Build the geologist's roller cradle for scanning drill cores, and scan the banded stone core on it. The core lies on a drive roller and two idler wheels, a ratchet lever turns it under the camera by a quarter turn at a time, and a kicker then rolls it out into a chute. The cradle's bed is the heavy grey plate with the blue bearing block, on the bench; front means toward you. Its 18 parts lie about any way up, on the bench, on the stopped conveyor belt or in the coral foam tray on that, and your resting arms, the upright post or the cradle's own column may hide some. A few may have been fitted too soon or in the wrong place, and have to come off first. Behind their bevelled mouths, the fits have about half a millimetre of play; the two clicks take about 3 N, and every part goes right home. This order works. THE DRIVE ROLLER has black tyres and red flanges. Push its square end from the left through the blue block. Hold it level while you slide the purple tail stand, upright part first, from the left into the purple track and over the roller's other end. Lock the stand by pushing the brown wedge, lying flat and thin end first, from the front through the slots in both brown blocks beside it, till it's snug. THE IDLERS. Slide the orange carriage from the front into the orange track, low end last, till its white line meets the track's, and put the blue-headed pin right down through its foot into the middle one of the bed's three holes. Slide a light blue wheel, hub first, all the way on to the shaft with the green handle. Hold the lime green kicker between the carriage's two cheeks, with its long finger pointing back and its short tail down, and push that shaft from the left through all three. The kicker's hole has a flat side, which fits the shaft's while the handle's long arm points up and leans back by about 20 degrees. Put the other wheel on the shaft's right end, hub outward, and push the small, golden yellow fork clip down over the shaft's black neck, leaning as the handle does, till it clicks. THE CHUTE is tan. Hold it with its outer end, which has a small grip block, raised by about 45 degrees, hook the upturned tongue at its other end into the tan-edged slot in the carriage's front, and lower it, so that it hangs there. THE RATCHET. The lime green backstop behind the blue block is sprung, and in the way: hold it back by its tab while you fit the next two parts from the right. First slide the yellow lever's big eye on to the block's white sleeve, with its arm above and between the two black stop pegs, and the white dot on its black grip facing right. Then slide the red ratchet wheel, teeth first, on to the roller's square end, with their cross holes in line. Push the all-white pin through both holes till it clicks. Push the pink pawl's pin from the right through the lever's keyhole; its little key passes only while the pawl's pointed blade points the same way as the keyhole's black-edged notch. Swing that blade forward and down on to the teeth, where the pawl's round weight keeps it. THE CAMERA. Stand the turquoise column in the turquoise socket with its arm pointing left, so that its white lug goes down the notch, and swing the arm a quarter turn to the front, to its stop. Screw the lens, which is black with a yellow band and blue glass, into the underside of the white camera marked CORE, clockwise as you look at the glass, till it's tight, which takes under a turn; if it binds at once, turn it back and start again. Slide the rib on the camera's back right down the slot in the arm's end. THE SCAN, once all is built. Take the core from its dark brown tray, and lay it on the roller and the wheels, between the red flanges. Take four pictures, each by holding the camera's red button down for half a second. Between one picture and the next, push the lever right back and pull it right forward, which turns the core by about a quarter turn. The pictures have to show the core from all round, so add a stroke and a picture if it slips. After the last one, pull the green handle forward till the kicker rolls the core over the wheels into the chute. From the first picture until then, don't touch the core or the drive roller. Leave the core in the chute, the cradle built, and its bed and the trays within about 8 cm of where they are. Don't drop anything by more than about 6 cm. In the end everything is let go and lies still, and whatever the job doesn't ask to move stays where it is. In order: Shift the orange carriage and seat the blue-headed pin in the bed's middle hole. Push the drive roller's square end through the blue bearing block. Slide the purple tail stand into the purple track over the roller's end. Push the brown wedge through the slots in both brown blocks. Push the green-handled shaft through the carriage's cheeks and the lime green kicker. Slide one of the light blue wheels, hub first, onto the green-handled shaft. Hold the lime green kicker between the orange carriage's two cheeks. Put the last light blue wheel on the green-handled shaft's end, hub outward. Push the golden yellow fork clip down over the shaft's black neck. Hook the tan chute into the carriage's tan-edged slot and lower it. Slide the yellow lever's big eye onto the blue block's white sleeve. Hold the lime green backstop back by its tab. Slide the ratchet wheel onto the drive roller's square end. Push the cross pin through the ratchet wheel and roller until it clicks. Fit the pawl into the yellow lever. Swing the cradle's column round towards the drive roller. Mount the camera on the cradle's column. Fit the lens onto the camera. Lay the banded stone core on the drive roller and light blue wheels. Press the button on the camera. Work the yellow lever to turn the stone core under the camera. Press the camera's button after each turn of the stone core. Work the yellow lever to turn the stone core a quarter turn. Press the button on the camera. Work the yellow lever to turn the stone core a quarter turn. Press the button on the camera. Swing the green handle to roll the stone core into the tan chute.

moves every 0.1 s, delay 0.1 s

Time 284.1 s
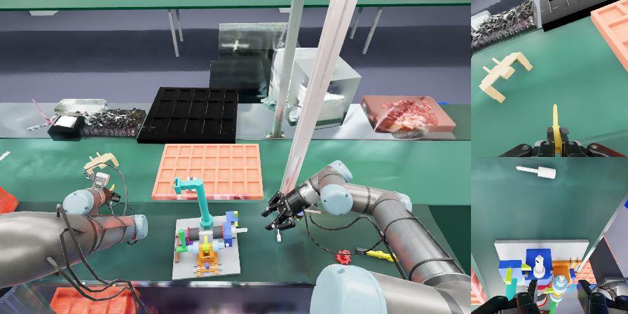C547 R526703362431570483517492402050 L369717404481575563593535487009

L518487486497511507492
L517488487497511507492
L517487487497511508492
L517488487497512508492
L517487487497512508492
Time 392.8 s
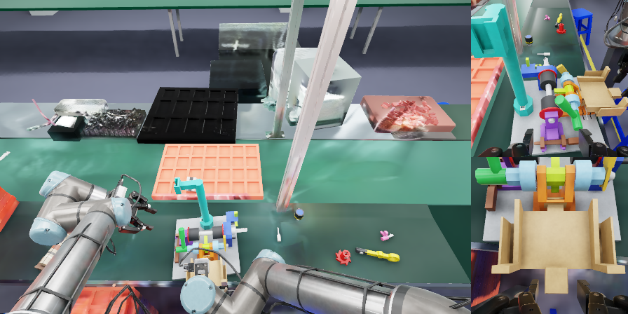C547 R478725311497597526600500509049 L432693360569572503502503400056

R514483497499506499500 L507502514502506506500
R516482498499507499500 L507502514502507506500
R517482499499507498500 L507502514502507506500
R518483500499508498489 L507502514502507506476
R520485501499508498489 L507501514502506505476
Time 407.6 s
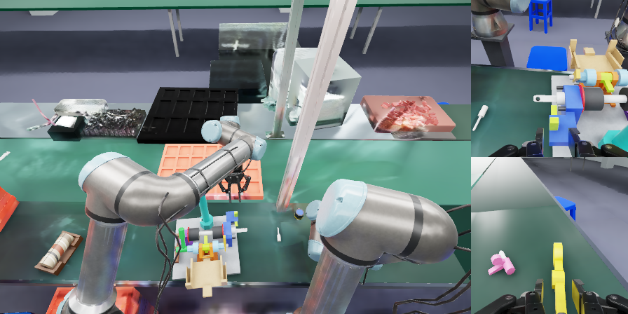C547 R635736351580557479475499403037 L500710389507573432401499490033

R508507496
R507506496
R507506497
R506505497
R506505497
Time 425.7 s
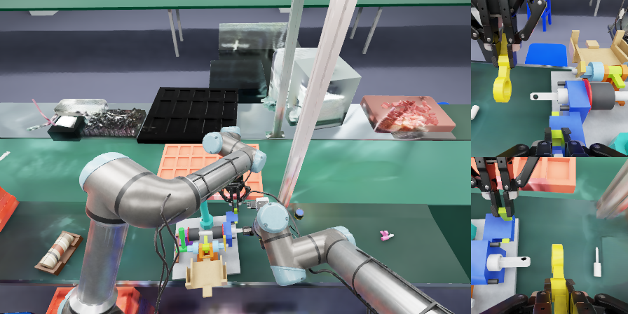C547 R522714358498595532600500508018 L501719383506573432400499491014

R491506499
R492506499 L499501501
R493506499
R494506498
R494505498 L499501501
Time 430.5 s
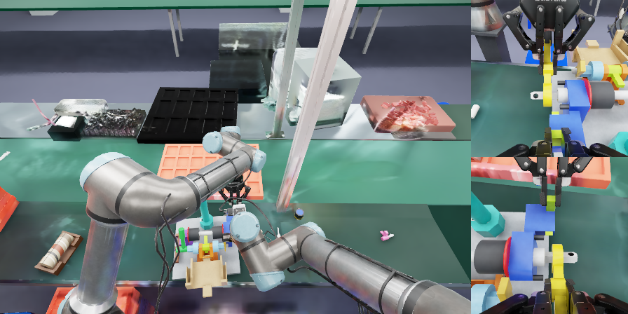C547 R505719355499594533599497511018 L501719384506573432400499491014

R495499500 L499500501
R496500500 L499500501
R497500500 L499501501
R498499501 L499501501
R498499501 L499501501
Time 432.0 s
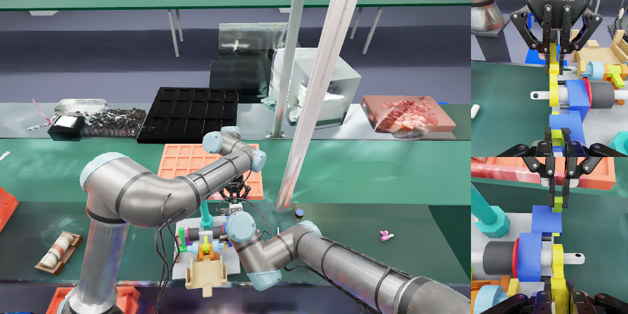C547 R503719355499594533599497511018 L501719384506573432400499491014

R495500500
R496500500
R496500499
R496500499
R496500499
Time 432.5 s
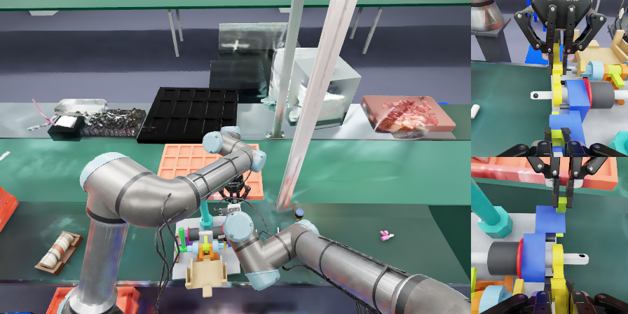C547 R501719355499594533599497511018 L501719384506573432400499491014

R497500500
R496500500
R496500500
R496500499
R497500499
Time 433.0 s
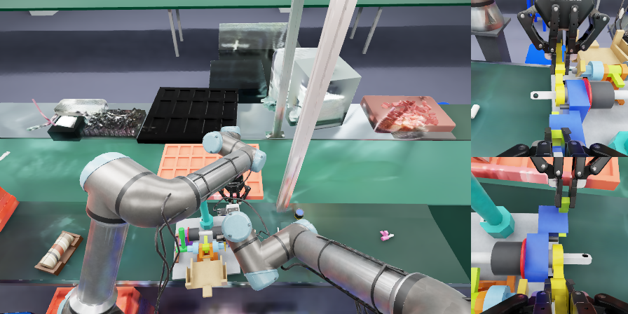C547 R500719355499594533599497511018 L501719384506573432400499491014

R497500499
R496500499
R496500500
R497500500
R498500500
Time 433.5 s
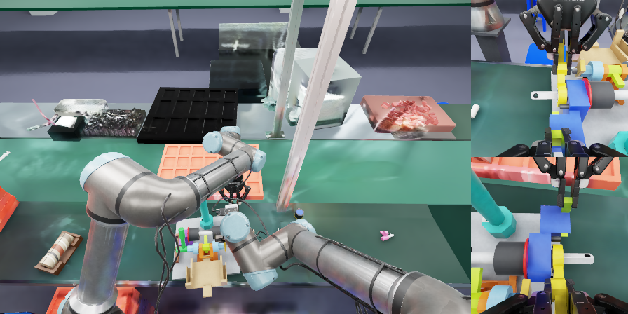C547 R499719355499594533599497511018 L501719384506573432400499491014

hold
hold
hold
R500501500499500501514
R500501500500500501510
R500501500500500501510
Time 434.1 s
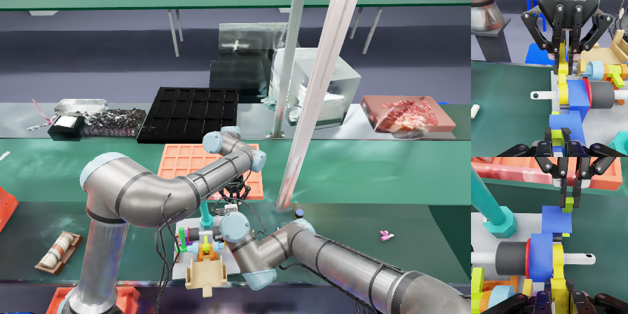C547 R499719355499594533599497511018 L501719384506573432400499491014

R500500500500500500510
R501501499
hold
hold
hold
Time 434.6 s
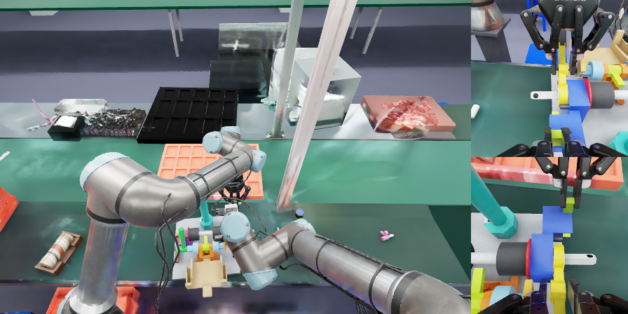C547 R499719355499594533599498511028 L501719384506573432400499491014

hold
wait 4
R500494499
R500488497
R500482495
R500477494
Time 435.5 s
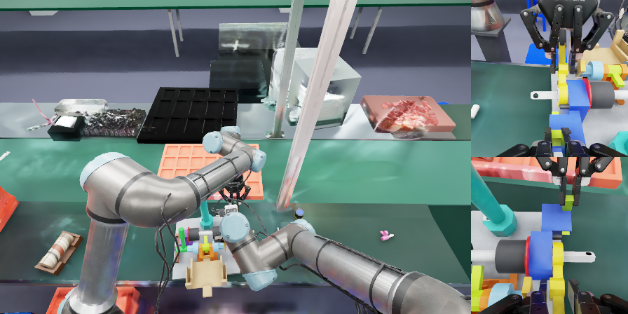C547 R499718354499594533599497511028 L501719384506573432400499491014

R500480495
R505483496498500500500
R511486496496499499500
R516488497494498498500
R520489497493498497500
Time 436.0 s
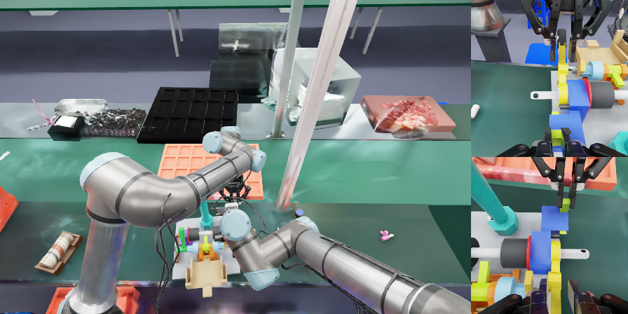C547 R501713352500595531599497511028 L501719384506573432400499491014

R522489497492498497500
R520490498493498497500
R520493498493498497518
R521495499493498497518
R523497500493497497518
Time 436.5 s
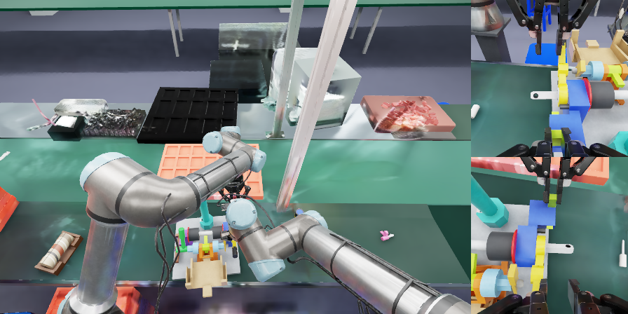C547 R508711351503597522599494514035 L501719384506573432400499491014

R524499500493497498518
R525499500493497498500
R525500500493497498500
R525500500493497497500
R523500500493498497500
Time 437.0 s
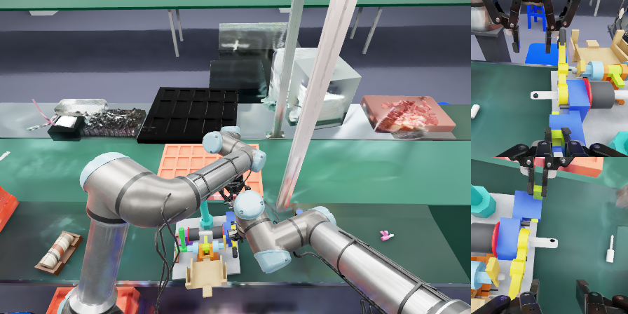C547 R515712351505599515598492518046 L501719384506573432400499491014

R523500500494498498500
R523500500494498498500
R524500500494497498500
R524500500494497498500
R525500500495497498500
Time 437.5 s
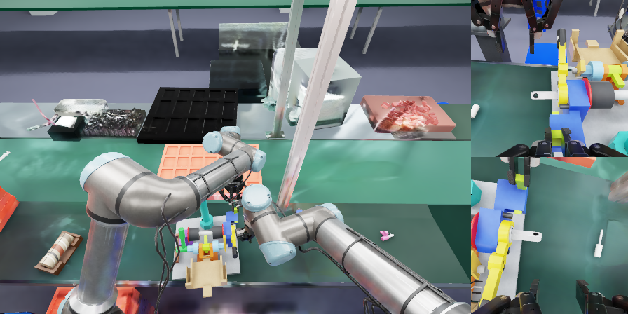C547 R522712351508599508597490521046 L501719384506573432400499491014

R525500500495497498500
R525500500495497499500
R525501499494497499500
R520501499495498499500
R520501499495498499500
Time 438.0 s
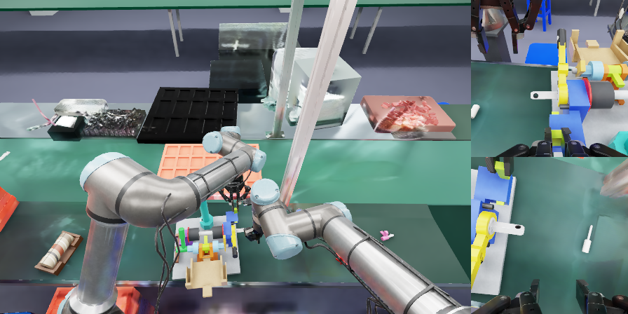C547 R529713351510599503596490525046 L501719384506573432400499491014

R521501499496498499500
R522500500496497499500
R524500500496497499500
R525501499495497499500
R526501499495497499500
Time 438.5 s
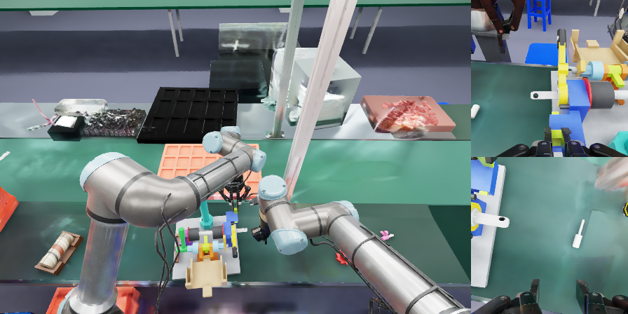C547 R535713351511599499595490528046 L501719384506573432400499491014

R526502498495497499500
R526502498495497498500
R521501499496498499500
R520501499496498499500
R521501499496498499500
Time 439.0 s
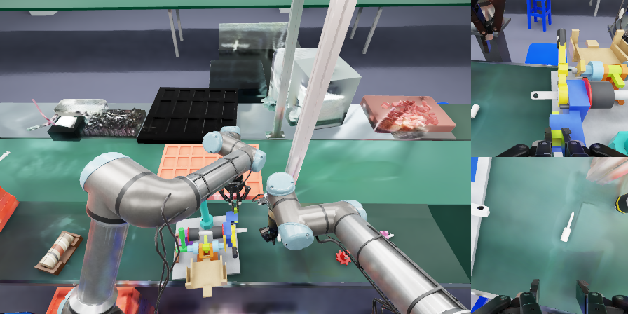C547 R542714351513599494594490531046 L501719384506573432400499491014

R522501499496497499500
R524501499496497499500
R525501499495497499500
R525501499495497499500
R526502498495497499500
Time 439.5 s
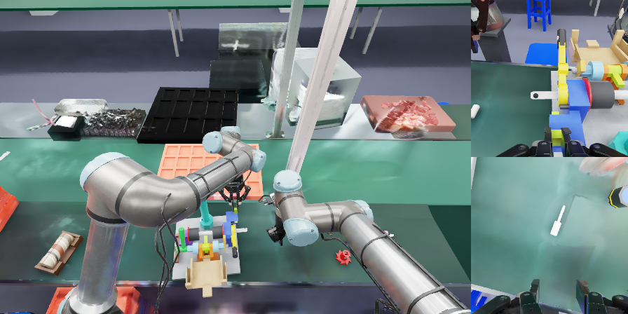C547 R548714350514599490593490534046 L501719384506573432400499491014

R526502499495497499500
R521501499496498499500
R521501499496498499500
R521501499496498499500
R522501500496497499500
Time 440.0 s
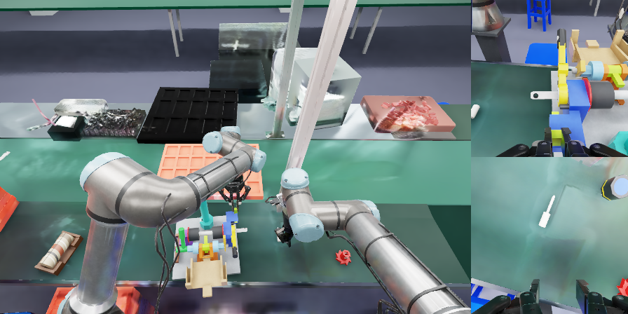C547 R555715350516598486592491537046 L501719384506573432400499491014

R524502500495497499500
R525502500495497499500
R526502499495497499500
R526502499495497499500
R526502499495497499500
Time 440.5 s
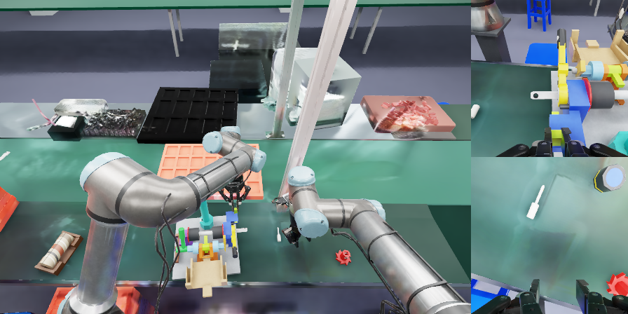C547 R562716350517597481591492541046 L501719384506573432400499491014

R521501499496498499500
R521501499496498499500
R521502499496497499500
R522502500496497499500
R524502500495497499500
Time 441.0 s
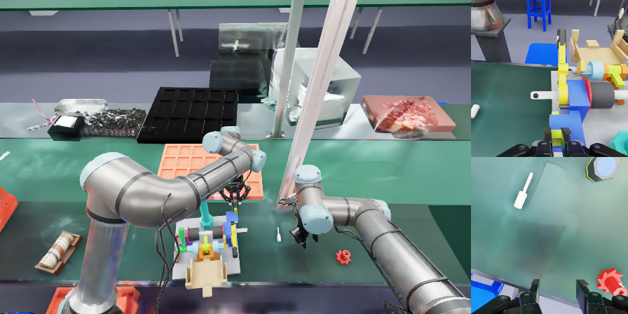C547 R569717349519595477590493544046 L501719384506573432400499491014

R525502500495497499500
R525502499495497499500
R526503499495496499500
R526503499495496499500
R521502499496497499500
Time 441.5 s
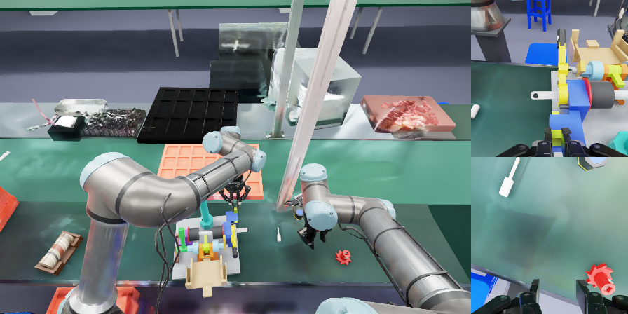C547 R576717349522594472588494548046 L501719384506573432400499491014

R521502499496497499500
R521502499495497499500
R522503500495497499500
R524504500494496499500
R525504500494496499500
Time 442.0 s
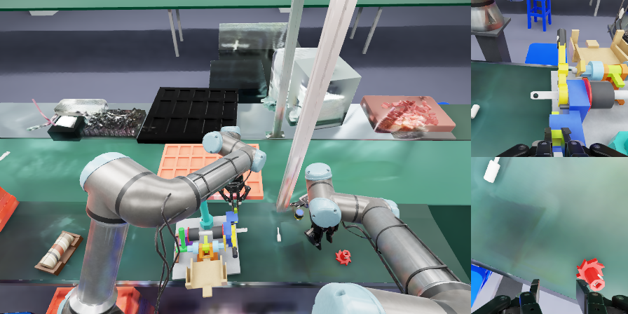C547 R583719349524592468586495551046 L501719384506573432400499491014

R525504499494496499500
R526504499494496499500
R525504499495496498500
R521503499496497499500
R520503500496497499500
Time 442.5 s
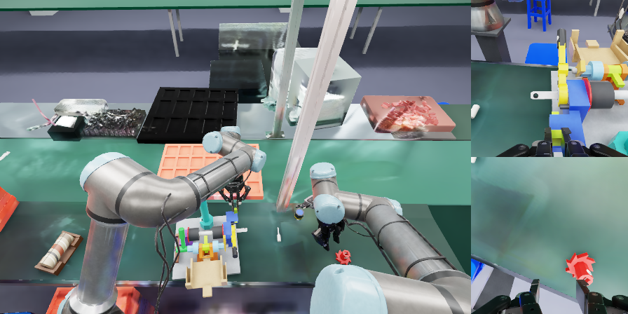C547 R589720349526590464584497554046 L501719384506573432400499491014

R519503500496497499500
R518503500496497499500
R517503500496497499500
R516503500496497499500
R515502500497498499500
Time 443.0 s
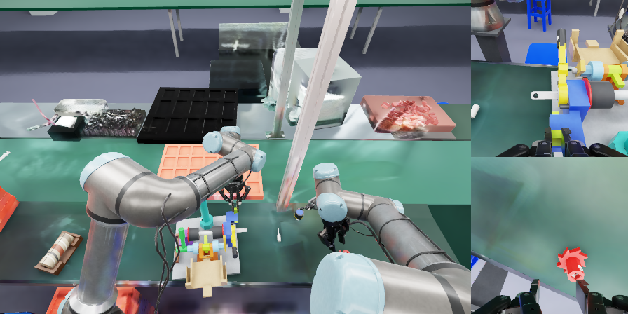C547 R594721348529588461582499557046 L501719384506573432400499491014

R514502500497498499500
R513502501497498499500
R512502501498498499500
R511502501498498499500
R510501501
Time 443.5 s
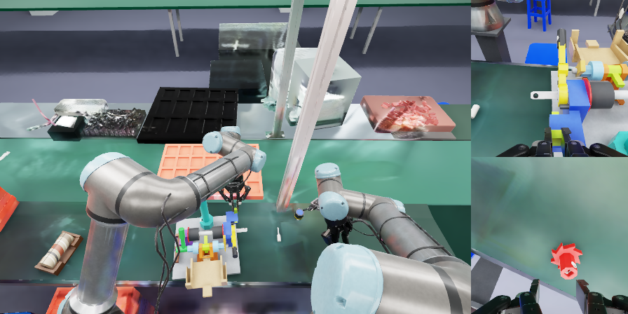C547 R598722348531586459580500559046 L501719384506573432400499491014

R509501501498499499500
R509501501
R508501500
R507501500499499500500
R506500500
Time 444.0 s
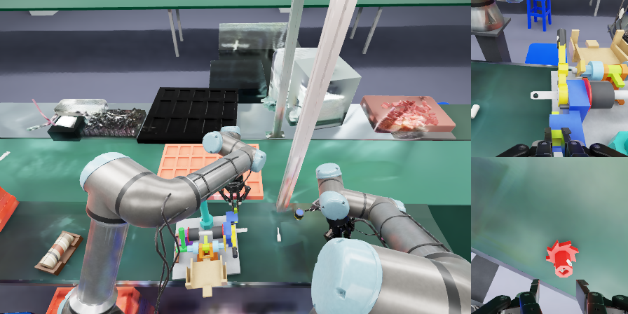C547 R600722348532585458580500560046 L501719384506573432400499491014

R506500500499499500500
R506500500
R505501500499499499500
R505501501
R505501501
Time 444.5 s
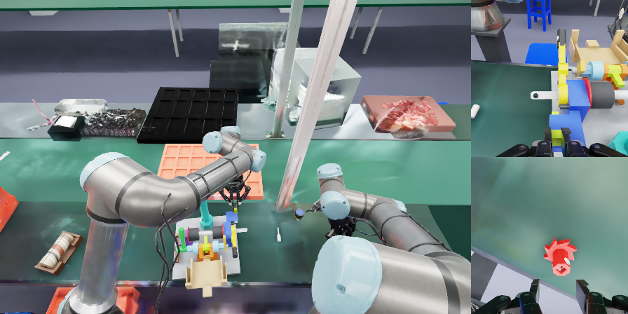C547 R602722348532584457579501561046 L501719384506573432400499491014

R505501501499499500500
R505500501
R506500500
R506500501499499500500
R505500500
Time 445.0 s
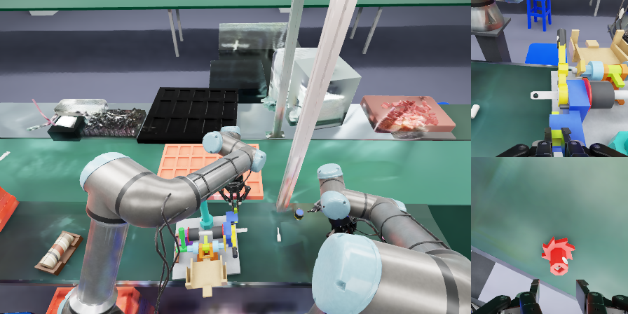C547 R603723348533584457579501562046 L501719384506573432400499491014

R504500501
R502500501
R502500501
hold
hold
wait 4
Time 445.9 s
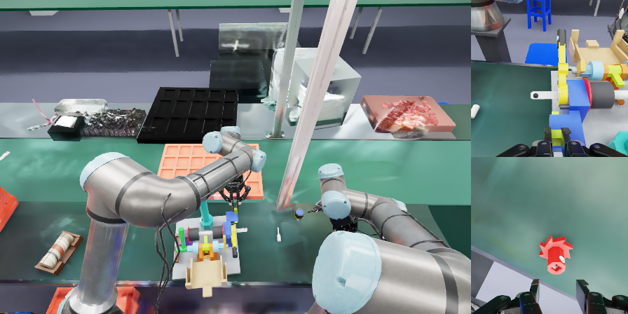C547 R604723349533584456578501562046 L501719384506573432400499491014

hold
R499506501
R499511501
R498513502
R498516501500501499500
R498517501
R498518501
R498514500
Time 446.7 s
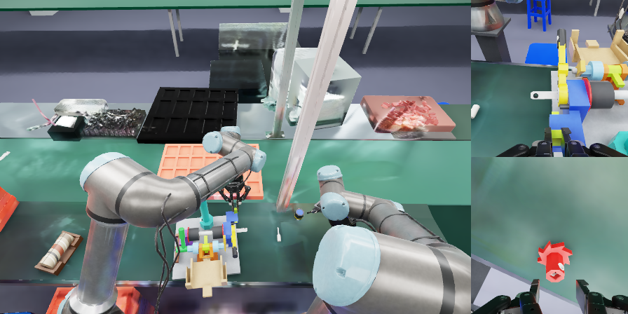C547 R604727349533584457579501561046 L501719384506573432400499491014

R499513499
R499512498
R500512498501500500500
R500511497
R501510497
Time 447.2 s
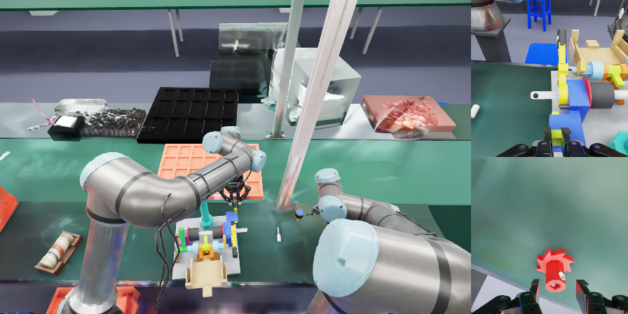C547 R604731349534584457579500561046 L501719384506573432400499491014

R501510496
R502509496
R502508496
R502507496
R501506496
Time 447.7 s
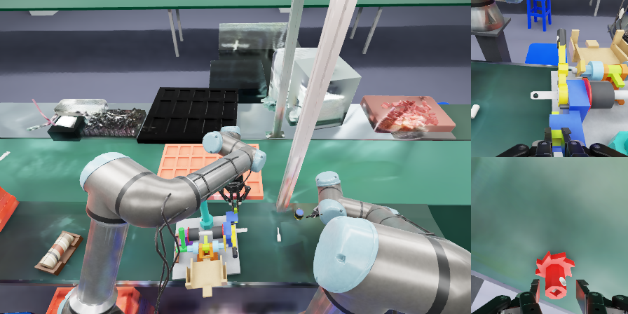C547 R604733349533584457579500561046 L501719384506573432400499491014

R501506496
R501506496
R501505496
R501505496
R501504497
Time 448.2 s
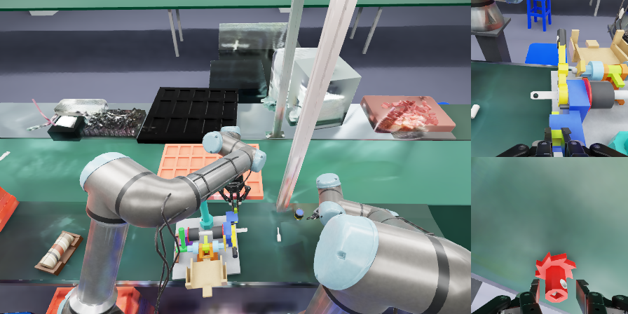C547 R605735348533584457579500561046 L501719384506573432400499491014

R501504497
R501504497
R501504497
R501504497
R501504497
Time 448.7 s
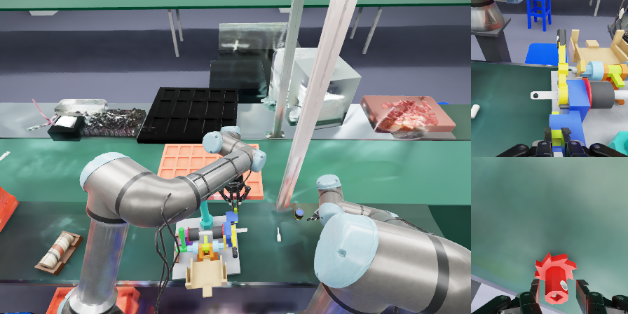C547 R605736347533584457579500561046 L501719384506573432400499491014

R501504497
R501504497
R501504497
R500503497
R500503498
